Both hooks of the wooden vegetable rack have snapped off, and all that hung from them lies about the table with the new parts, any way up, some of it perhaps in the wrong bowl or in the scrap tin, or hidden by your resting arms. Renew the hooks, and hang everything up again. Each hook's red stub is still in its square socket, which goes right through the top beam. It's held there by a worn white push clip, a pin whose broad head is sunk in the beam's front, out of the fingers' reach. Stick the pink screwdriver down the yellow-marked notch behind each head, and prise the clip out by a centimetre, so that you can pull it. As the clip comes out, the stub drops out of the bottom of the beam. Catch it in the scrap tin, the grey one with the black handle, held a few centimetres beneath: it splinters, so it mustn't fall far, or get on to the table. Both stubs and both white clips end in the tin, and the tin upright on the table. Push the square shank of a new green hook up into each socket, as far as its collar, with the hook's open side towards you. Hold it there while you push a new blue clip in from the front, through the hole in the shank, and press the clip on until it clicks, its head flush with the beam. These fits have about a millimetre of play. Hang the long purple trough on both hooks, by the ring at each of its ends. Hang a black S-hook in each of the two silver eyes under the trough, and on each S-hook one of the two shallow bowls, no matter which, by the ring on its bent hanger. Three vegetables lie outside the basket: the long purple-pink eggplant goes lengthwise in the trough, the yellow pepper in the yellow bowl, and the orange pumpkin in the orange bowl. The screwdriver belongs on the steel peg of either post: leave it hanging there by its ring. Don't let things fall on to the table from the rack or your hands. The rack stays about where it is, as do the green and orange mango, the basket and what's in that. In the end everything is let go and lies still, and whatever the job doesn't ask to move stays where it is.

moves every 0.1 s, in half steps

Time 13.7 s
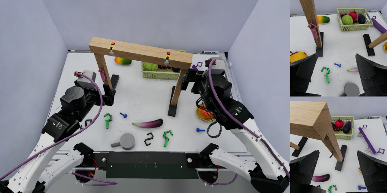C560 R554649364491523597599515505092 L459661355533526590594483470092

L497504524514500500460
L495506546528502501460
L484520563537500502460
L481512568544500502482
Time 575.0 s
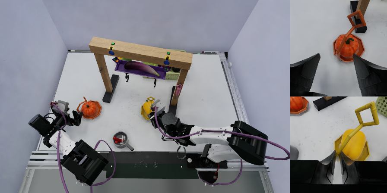C560 R507713350440530574578502563011 L411711354529528592595501470080

R495456549509528513491
R496460545509520513491
R498464541507514511491
R499468539508510510491
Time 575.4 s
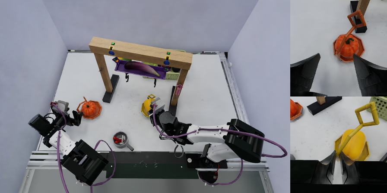C560 R507712354445529578582502557011 L411711354529528592595501470080

R500466542506510509491
R498466541506508509491
R494464539506506509491
R493468531506502509491
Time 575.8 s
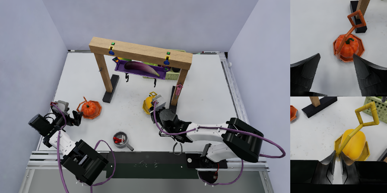C560 R509711357448528580584502554011 L411711354529528592595501470080

R491470522506500509491
R487470518506500509491
R488470516507500507491
R489470517507500507491
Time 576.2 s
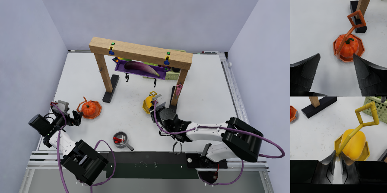C560 R509712358447528580584503554011 L411711354529528592595501470080

R489470517507500507491
R489470517507502507491
R489470517507502507491
R489470517507502507491
R489470517507502507491
R489468517507502507491
R490470515507502507491
R490468515507502507491
R490470515507502507491
R491468518507502507491
R491468518507502507491
R492468516507502507491
R490468515507502507491
R489468517507502507491
R490468515507502507491
R492468516507502507491
R490468515507502507491
R492468516507502507491
R490468515507502507491
R492470516507502507491
R490468515507502507491
R492468516507502507491
R490470515507502507491
R494474513506496506491
R498478511505494503491
R499480509505492503491
R504472517508494505491
R508464521510496506491
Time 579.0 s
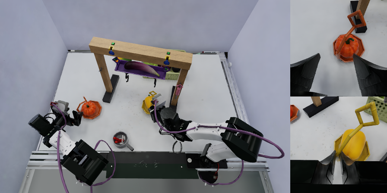C560 R508712358445529578582504557011 L411711354529528592595501470080

R509464520510498506491
R507466516510498506491
R501470510510498506491
R502474508508498505491
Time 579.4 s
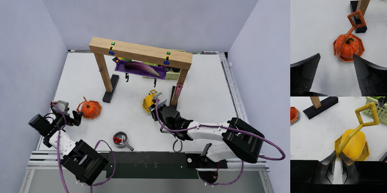C560 R509711359444528578582504557011 L411711354529528592595501470080

R504474509508500505491
R504476509508500505491
R504476509508500505491
R504474509508500505491
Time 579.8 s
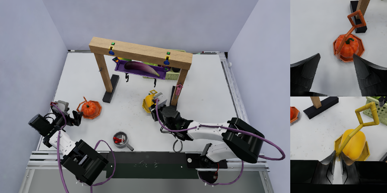C560 R509711359444528578582504557011 L411711354529528592595501470080

R503474511508500505491
R503474511508500505491
R503474511508500505491
R503474511510500504491
R503474511510500504491
R504476509507500504491
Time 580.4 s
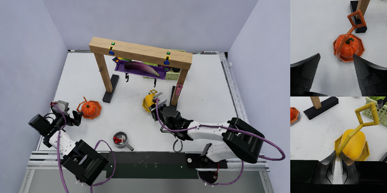C560 R509710360444527578582503558011 L411711354529528592595501470080

R502478508507500504491
R503480507505500503491
R501482506505500503491
R501482506505500503491
R501482506
R501482506
R501482506
R501482506
R501482506
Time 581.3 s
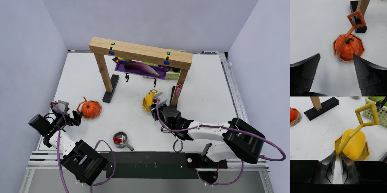C560 R509709360443526578582504558011 L411711354529528592595501470080

R501484506
R501490506
R500494504
R499496502
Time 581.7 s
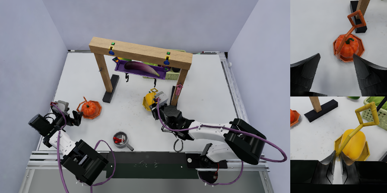C560 R510708360443524579582503558011 L411711354529528592595501470080

R499496502
R497496501
R499496502
R499496502
R499496502
R499496502
R499496502
R499496502
R497496501
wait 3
R492490516502504504491
R487480532504506505491
R487480544504508505491
R488484549503508502491
R493494545502506501491
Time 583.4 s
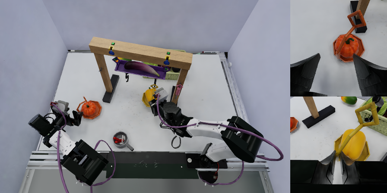C560 R509705366446521581584504555011 L411711354529528592595501470080

R495504542
R496518528
R497526517498500499491
R497530505
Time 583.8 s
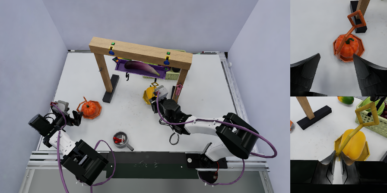C560 R510707370447522582584504553011 L411711354529528592595501470080

R500528500
R503534499498500496491
R506538499494500494491
R506540499495500492491
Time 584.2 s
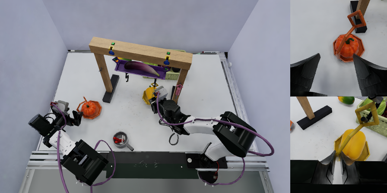C560 R510708370447521582584504554011 L411711354529528592595501470080

R506542499495500492491
R506538499494500494491
R504534498494500494491
R504522498
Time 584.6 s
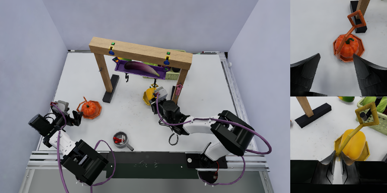C560 R510710370447522582584504554011 L411711354529528592595501470080

R505516496
R505516496
R505516496
R505516496
R505516496
R505516496
R505516496
R504514498
R504512498
